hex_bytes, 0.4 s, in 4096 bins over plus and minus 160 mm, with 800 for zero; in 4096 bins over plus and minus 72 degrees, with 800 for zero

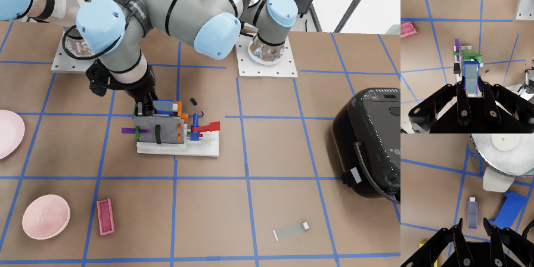R -613 745 76, 0 100 0, -23 0 97, 55. L -90 589 401, 17 97 17, 3 -18 98, 36. Camera 823, 6 88 47, 100 -7 0

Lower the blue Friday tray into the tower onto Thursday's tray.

7FB8078097FD7FE8015CD80E8048148657F97F0FEE
